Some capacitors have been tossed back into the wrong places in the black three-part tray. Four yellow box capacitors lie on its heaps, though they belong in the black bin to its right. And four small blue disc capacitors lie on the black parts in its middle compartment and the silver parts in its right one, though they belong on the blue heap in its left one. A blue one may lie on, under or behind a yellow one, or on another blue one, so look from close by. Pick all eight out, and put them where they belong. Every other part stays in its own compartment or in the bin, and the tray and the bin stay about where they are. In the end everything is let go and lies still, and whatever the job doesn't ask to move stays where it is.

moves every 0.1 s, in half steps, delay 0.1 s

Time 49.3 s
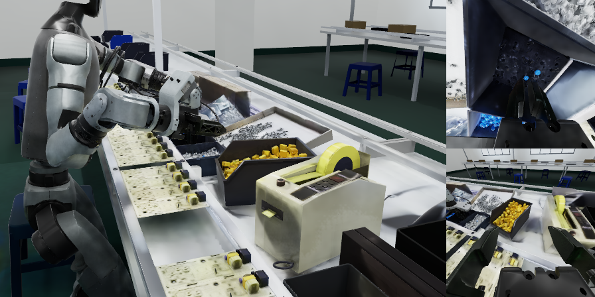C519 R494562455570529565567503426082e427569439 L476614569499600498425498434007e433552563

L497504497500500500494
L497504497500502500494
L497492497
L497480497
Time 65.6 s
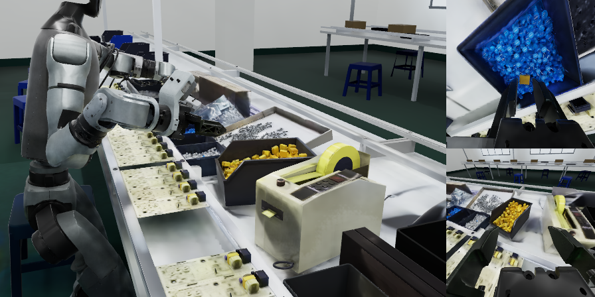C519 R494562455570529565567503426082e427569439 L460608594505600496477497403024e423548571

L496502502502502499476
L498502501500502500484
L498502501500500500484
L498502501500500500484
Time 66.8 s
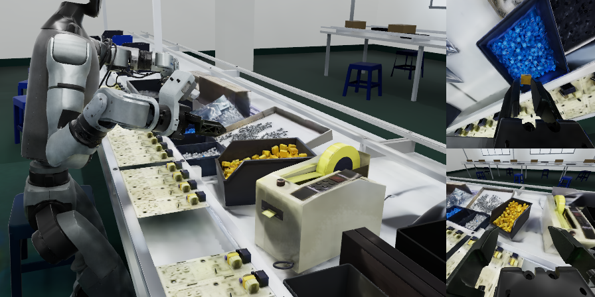C519 R494562455570529565567503426082e427569439 L459599595505600496476498403017e421544574

L500496500
L501496502
hold
hold
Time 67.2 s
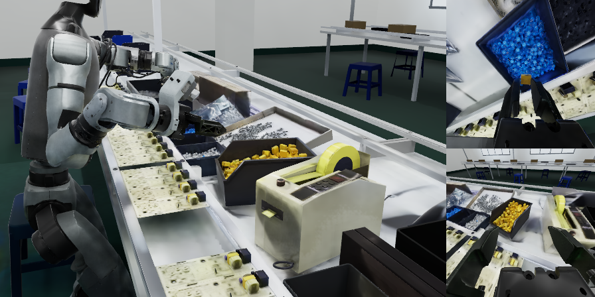C519 R494562455570529565567503426082e427569439 L459598595505600496476497403017e420544574

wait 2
L513496479498502496490
L528492458498506490490
L542488434496512484490
L548488423492514482490
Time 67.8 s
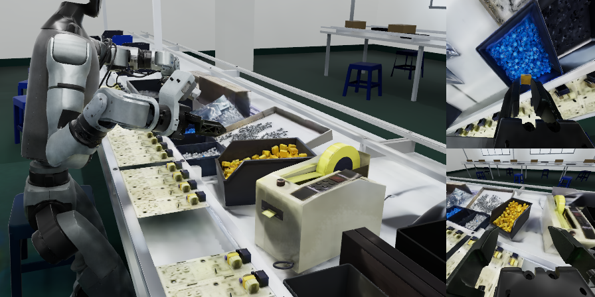C519 R494562455570529565567503426082e427569439 L461597591507600496475498403017e421544574

L549486422492512482490
L548486423492512482490
L546486424492510482490
L547484426492510482490
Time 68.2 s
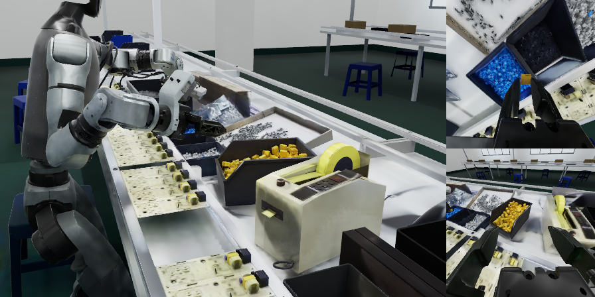C519 R494562455570529565567503426082e427569439 L469595578517598492467498406017e422547573

L547484426492510482490
L547484426493508483490
L547482426492508482490
L547482428492506482490
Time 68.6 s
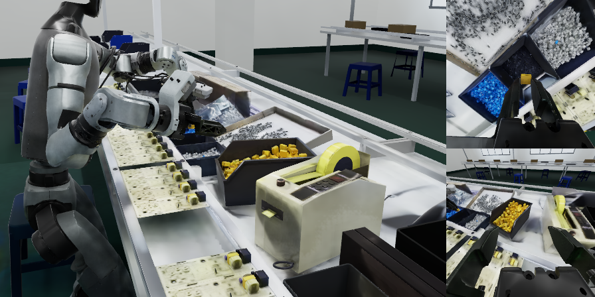C519 R494562455570529565567503426082e427569439 L477593565526596486462497408017e426550569

L547480432492504482490
L547480432492502482490
L548480434494502481490
L548480429494502481490
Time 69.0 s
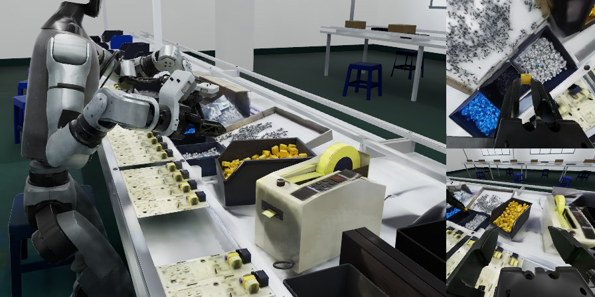C519 R494562455570529565567503426082e427569439 L485591553535592481459497409017e432554563

L546482424493500483490
L543484423489498485490
L542484421489498485490
L547484426490498482490
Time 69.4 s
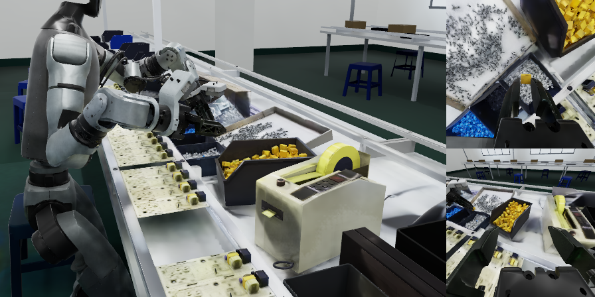C519 R494562455570529565567503426082e427569439 L493588541544587479460498409017e437555557

L547482428492496482490
L548480429492494482490
L549480431494492481490
L550480433494490481490
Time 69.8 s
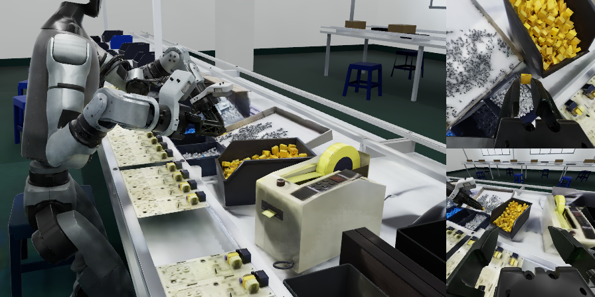C519 R494562455570529565567503426082e427569439 L500586528552582476462497408017e441558547

L549486431494490481490
L551490430496490480490
L546510435496490480490
L539524444497492482490
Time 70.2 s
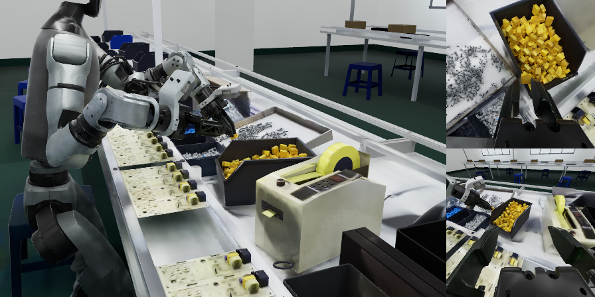C519 R494562455570529565567503426082e427569439 L508586517561576477468497405017e443559537

L528522460498496486490
L523520462499498487490
L519518464498500490490
L517518462498500490490
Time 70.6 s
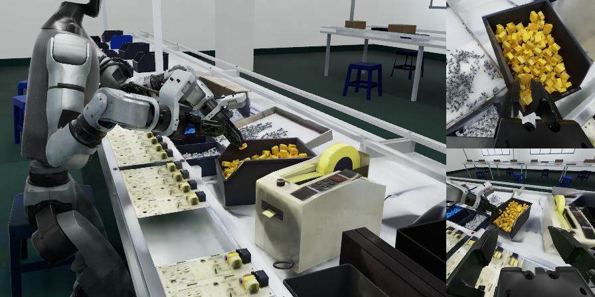C519 R494562455570529565567503426082e427569439 L513591511567571480473498404017e442560532

L514512468499500492490
L513506469499500492490
L507502475498502494490
L508498477499504494490
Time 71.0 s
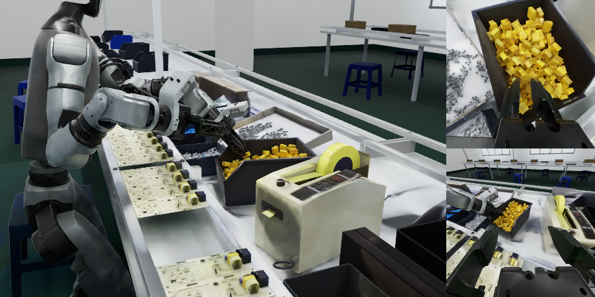C519 R494562455570529565567503426082e427569439 L515595508569570481475498403017e442560529

L506498478499504494490
L506502478499504494490
L504500474498504494490
L502504475498504496490
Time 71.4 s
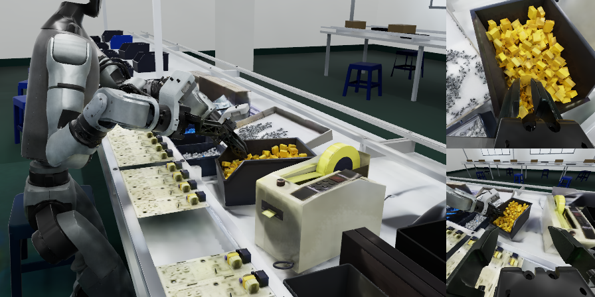C519 R494562455570529565567503426082e427569439 L516596508570569482476499403017e442560528

L503502477498504496490
L504496479498504494514
L504490479498504494509
L502486480498504494506
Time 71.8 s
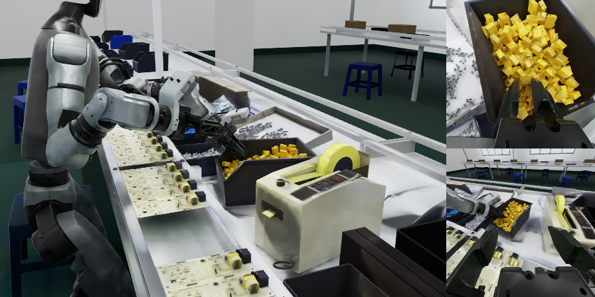C519 R494562455570529565567503426082e427569439 L516598508570569482476499403022e442560528

L500490480498506496500
L500490480498506496500
L500492485
L502492490
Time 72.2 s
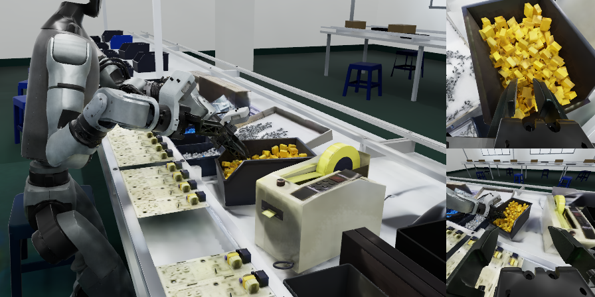C519 R494562455570529565567503426082e427569439 L516597506571568481475499403025e442560527

L502496495
L501498497
hold
hold
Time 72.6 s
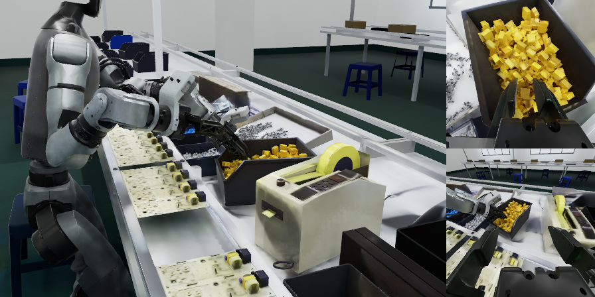C519 R494562455570529565567503426082e427569439 L516597505571567480474499403025e442560527

hold
L489480511505510502500
L482462523510520504500
L469452535514532507490
L461458541517538510490
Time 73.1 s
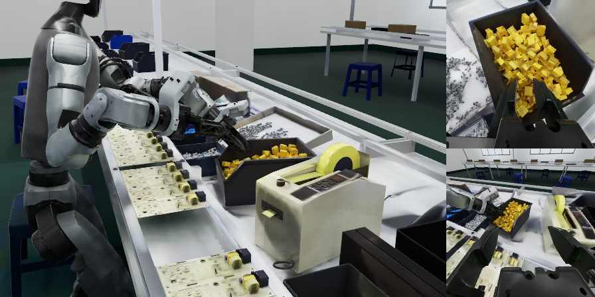C519 R494562455570529565567503426082e427569439 L515592508569569477467502406023e442560531

L457466538517542510494
L455478541518540512500
L453498544519540514500
L453510544522538515500
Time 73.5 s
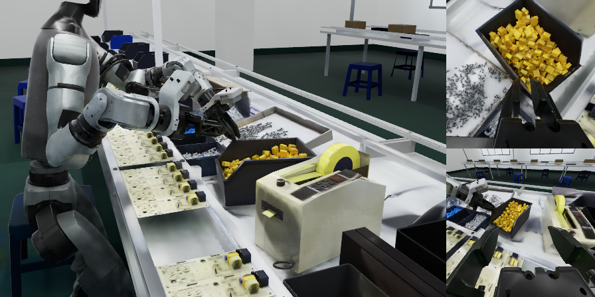C519 R494562455570529565567503426082e427569439 L509586516559575470445510417016e443557543

L452522546523534518500
L454528546525532518500
L457532553528526521500
L458532555531522522500
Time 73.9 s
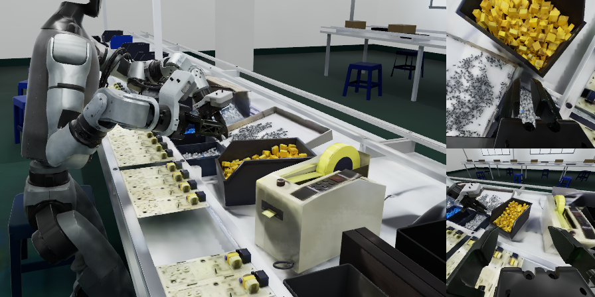C519 R494562455570529565567503426082e427569439 L500591524543585471427514433016e442552553

L461530560534514523500
L463530561534508523500
L478520544523502514500
L481516543521498513500
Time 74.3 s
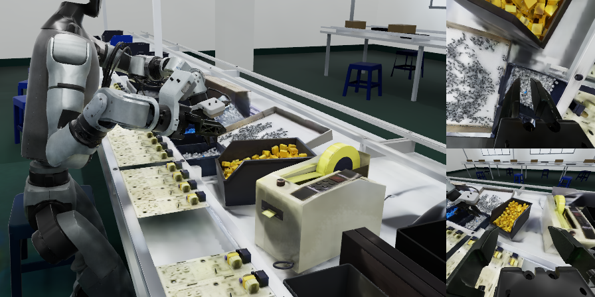C519 R494562455570529565567503426082e427569439 L493596531528595483418515445016e442548556

L482514545521496513500
L485512546522496515500
L489510540517494510500
L493508534514494507500
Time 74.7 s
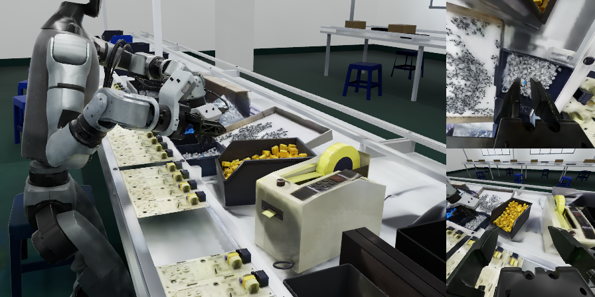C519 R494562455570529565567503426082e427569439 L489600536519598494415513449016e443547556

L495506528511494506500
L498504527510494504500
L499502524510494502500
L499502522510494502500
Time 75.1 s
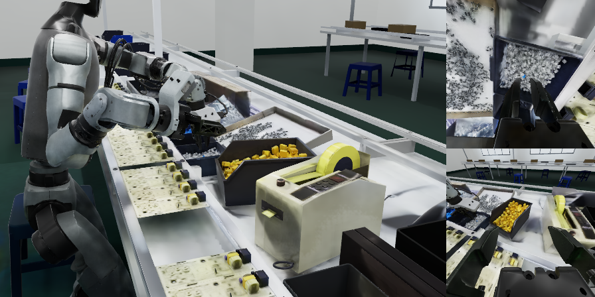C519 R494562455570529565567503426082e427569439 L487602539514599500414512450016e443546555

L499502522510494502500
L499502524510494502500
L502498521507494501500
L507496517504494498500
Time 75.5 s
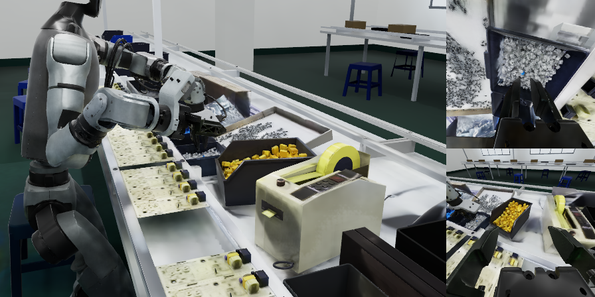C519 R494562455570529565567503426082e427569439 L485603540511599505414512451016e444546554

L508494514
L507494512501494497500
L507494512501494497500
L507494512501494497500
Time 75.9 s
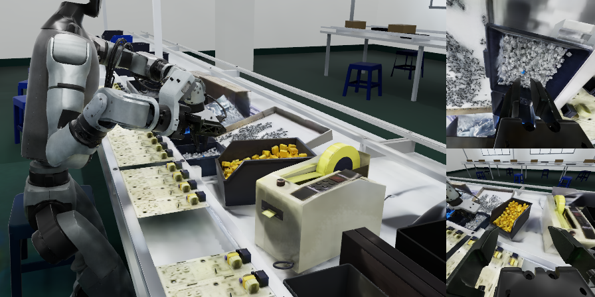C519 R494562455570529565567503426082e427569439 L485603541510599506414512451016e444546554

L508494509
L507494506
L503498503
hold
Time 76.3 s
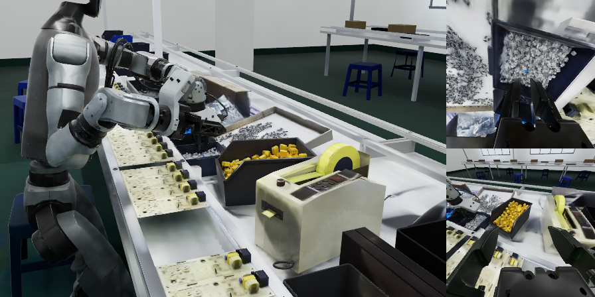C519 R494562455570529565567503426082e427569439 L486603542511599507415513449016e444546554

hold
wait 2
L501516497
L502532495
L503536497
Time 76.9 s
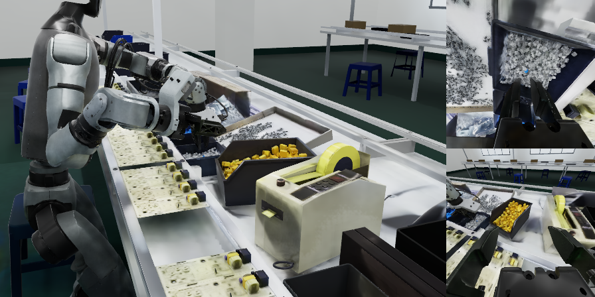C519 R494562455570529565567503426082e427569439 L486604542511599506415512449016e444546554

L504528500
L504520500
L504516498
L501512497
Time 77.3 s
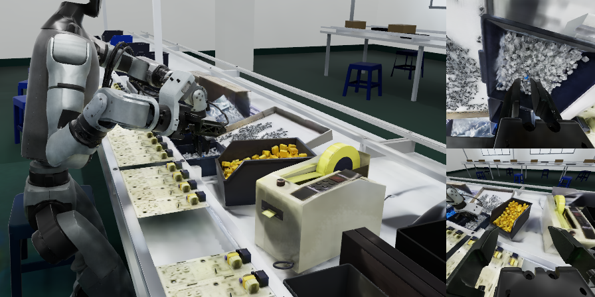C519 R494562455570529565567503426082e427569439 L487609542511599506416513448016e444549552

L499508498
L498506494
L496506495
L496506495500502500484
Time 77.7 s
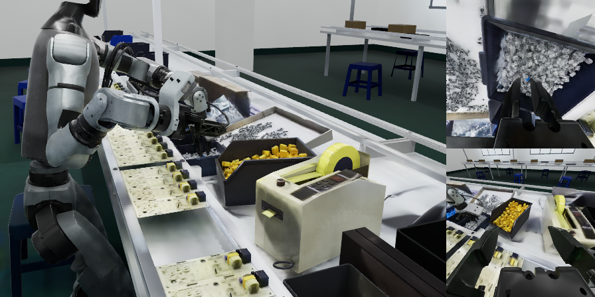C519 R494562455570529565567503426082e427569439 L487609542512599507416513448016e444549552

L496506495498502501484
L495508498500502500493
L495508498501502502493
L495508498501502502493
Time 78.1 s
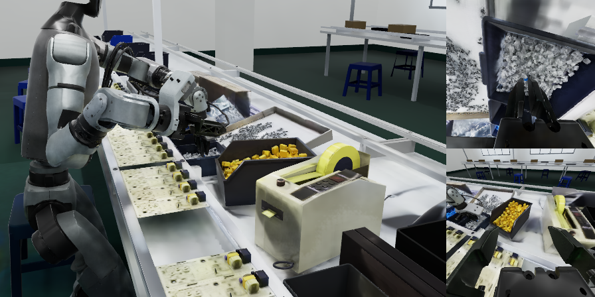C519 R494562455570529565567503426082e427569439 L487609542512599506416514448007e444549552

L495492498
L493476494
L489452494
L488436492
L490456491
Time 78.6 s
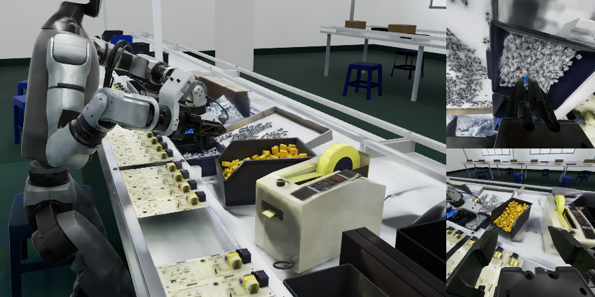C519 R494562455570529565567503426082e427569439 L487604542512599507415514449007e444547553

L492482491
L495498493
L498498496
L498498496
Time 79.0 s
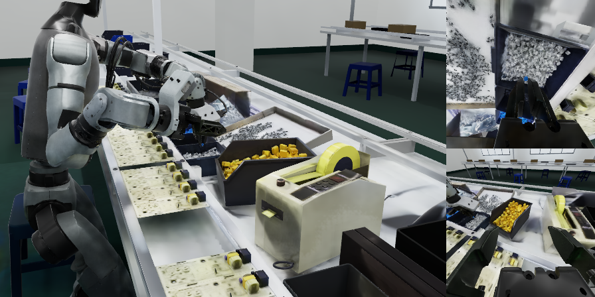C519 R494562455570529565567503426082e427569439 L486600541511599507415514449007e444544554

L500498496
hold
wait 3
L492498523495490498493
L487498545491478495493
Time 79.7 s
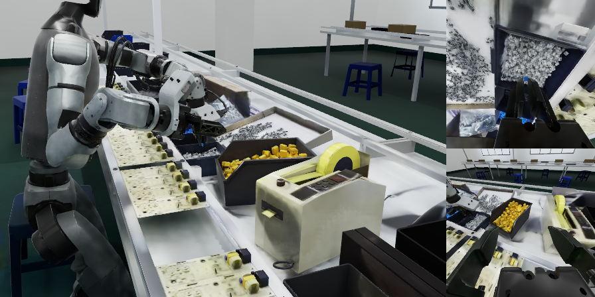C519 R494562455570529565567503426082e427569439 L486600542511599506415513448007e443545555

L480500561488470492493
L480498561485470491493
L479496563485468491493
L481496562485468491493
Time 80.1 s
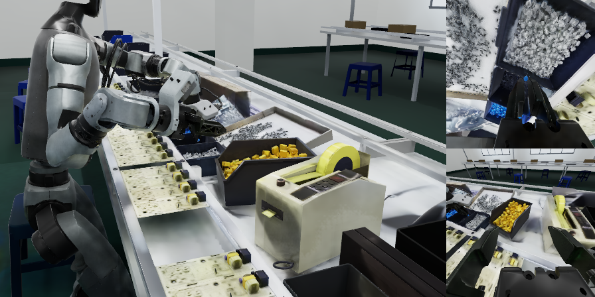C519 R494562455570529565567503426082e427569439 L482600554513599503427512433007e437546563

L481498562485468491493
L483496566486468488493
L483496566486468488493
L482496569487466490493
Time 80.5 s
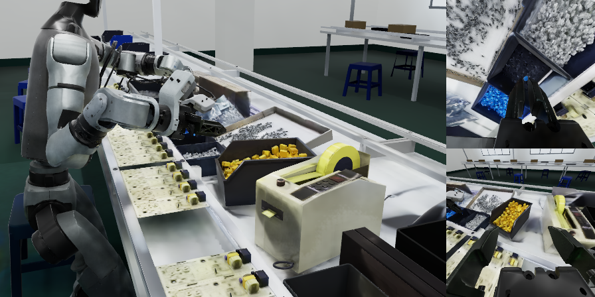C519 R494562455570529565567503426082e427569439 L477600566518598498443509418007e429547569

L482498571485466491493
L480498571485466491493
L480504571485466491493
L482510564488470492493
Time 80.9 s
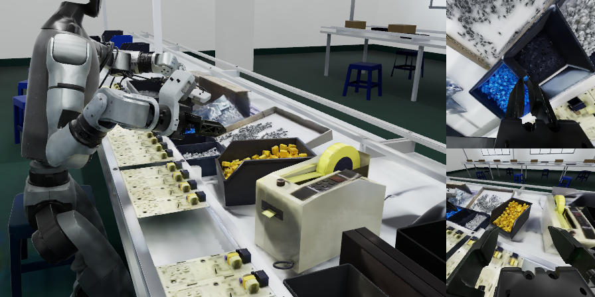C519 R494562455570529565567503426082e427569439 L474599579524597495462504408007e423547572

L485510548491478493493
L488514538493484494493
L489520531494486496493
L488522529497488497493
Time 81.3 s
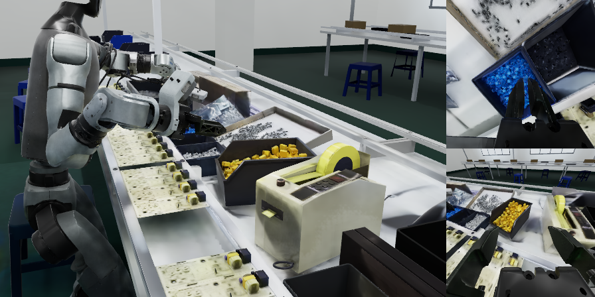C519 R494562455570529565567503426082e427569439 L472601587528596493475500403007e420547573

L490522522497490499493
L490518517497492499493
L492512512
L491512510
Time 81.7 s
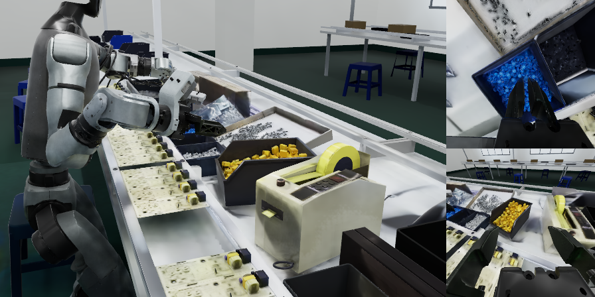C519 R494562455570529565567503426082e427569439 L471604590530595493481499402007e420549573

L492514508
L492518508501498502493
L491520508
L489518509501496502493
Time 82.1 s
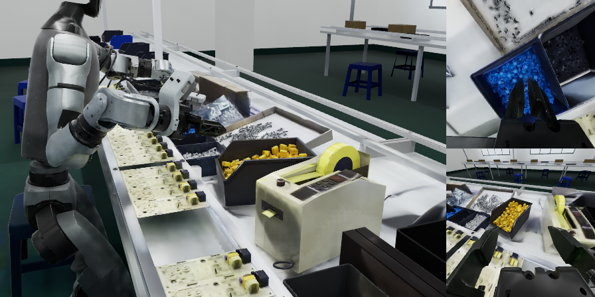C519 R494562455570529565567503426082e427569439 L471606591531595492482497402007e420549572

L491512508501498502514
L492508506501498502509
L493504505501500502506
L493504505
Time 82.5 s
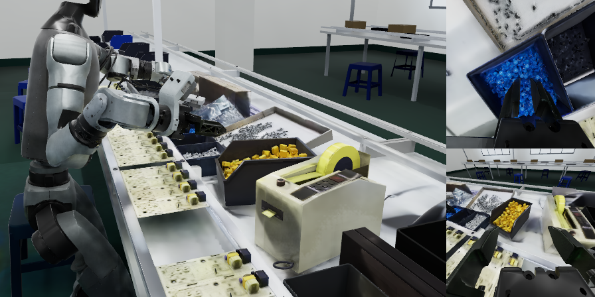C519 R494562455570529565567503426082e427569439 L470608591531595492483497402016e420550572

L493504505
L494504502
L494502502
L494502502
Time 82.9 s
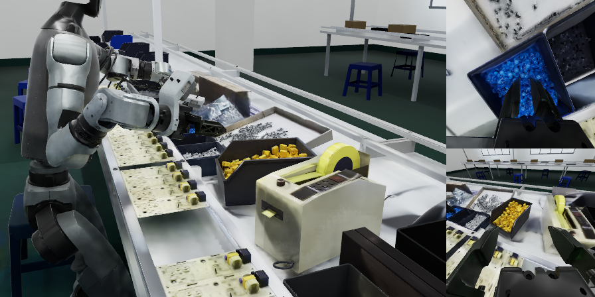C519 R494562455570529565567503426082e427569439 L470608592531595492483497402016e420550572

hold
hold
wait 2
L490476498
L482452493
